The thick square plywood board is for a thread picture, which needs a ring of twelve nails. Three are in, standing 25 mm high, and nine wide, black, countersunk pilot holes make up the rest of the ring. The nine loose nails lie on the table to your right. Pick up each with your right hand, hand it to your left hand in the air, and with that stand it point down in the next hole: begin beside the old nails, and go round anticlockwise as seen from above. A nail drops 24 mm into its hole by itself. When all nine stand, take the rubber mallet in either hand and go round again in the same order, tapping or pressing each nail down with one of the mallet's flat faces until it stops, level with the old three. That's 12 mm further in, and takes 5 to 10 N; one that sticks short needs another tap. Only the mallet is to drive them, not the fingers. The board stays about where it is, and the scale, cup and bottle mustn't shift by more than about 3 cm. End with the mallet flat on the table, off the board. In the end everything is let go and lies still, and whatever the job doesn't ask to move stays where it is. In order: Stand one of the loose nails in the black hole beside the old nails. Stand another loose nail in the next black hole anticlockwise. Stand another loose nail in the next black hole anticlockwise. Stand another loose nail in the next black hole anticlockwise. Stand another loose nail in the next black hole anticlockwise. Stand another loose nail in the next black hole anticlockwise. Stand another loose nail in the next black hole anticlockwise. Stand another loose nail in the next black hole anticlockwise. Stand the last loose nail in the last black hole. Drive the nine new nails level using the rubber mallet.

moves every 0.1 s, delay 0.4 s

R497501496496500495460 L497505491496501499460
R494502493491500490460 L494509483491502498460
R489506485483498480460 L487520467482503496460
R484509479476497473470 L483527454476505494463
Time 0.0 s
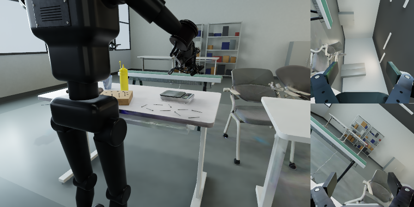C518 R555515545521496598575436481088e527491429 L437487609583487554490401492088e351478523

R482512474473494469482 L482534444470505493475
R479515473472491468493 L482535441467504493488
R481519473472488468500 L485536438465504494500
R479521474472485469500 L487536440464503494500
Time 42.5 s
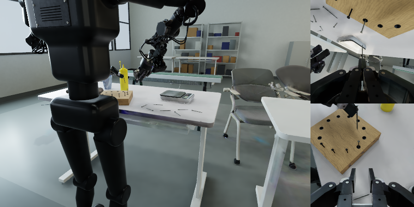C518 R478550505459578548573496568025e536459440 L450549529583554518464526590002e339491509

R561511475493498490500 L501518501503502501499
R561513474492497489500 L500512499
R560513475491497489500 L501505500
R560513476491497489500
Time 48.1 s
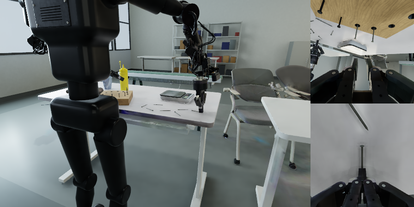C518 R560584469510599494551500586002e530469448 L450551529583553518467520592020e340492508

R464464518504496507500 L503500495485489494500
R453468523505495509500 L504501497490493496500
R444476525504495509500 L502501499495497498500
R442482528504495508500
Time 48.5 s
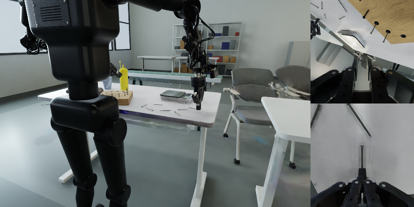C518 R555579470507600494550502587002e531463448 L448545524584551521451551571020e335493503

R438489528504495508500
R437493527504496508500
R437498526504496508500
R437501526504495507500
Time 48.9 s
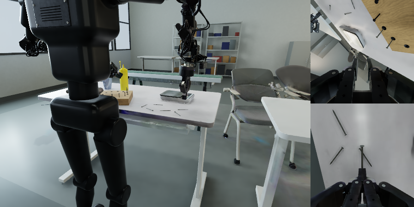C518 R535568479495600500544502590002e531450449 L449545523584549522448562560020e335496500

R439506524503495507500e482510523
R442509522503496507500
R458508516503497505500
R472506510502498503500
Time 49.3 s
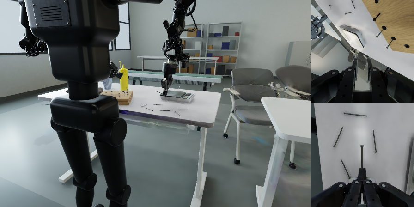C518 R513565488485599505540501592002e528449454 L449545523584549522448562560020e335496500

R488504505
R496501503
hold
hold
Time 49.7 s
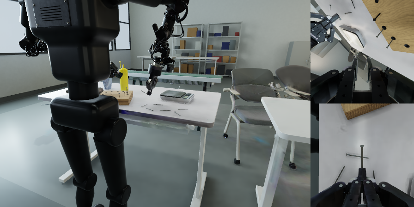C518 R490568498476597509535500594002e522454462 L449545523584549522448562559020e335496500

hold
R494498504502503502500
R487497506504507505500
R473494510507513510500
R463492515511519513500
R456490517512522517500
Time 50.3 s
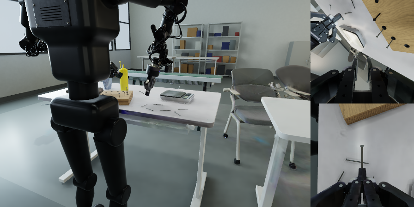C518 R487569499475596510535499594002e521456463 L449545523584549522448562559020e335496500

R454490517512523521500
R456487518511519519500
R459485518508516516500
R466481518505509511500
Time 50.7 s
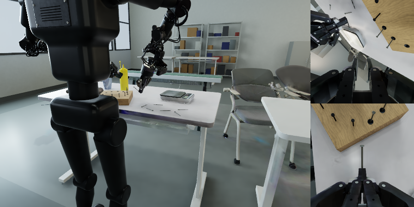C518 R475565506466589529555494583002e524460459 L449545523584549522448562559020e335496500

R474480515502503505500e495505504
R485482512
R490485509
R495491506
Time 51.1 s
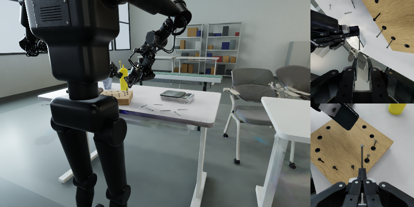C518 R459559514456574552575499566002e525469456 L449545523584549522448562559020e335496500

R496493504
R498497502
R499498501
hold
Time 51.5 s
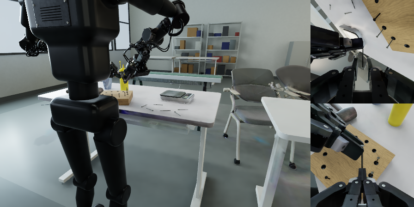C518 R453553519456572553577500564002e523469458 L449545523584549522448562559020e335496500

hold
L500500500500500500480
L500500500500500500480
L500500500500500500491
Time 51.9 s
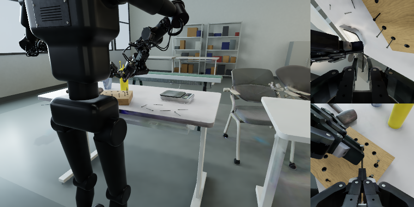C518 R452552519455572553576500564002e523469458 L449545523584549522448562559020e335496500

hold
hold
hold
hold
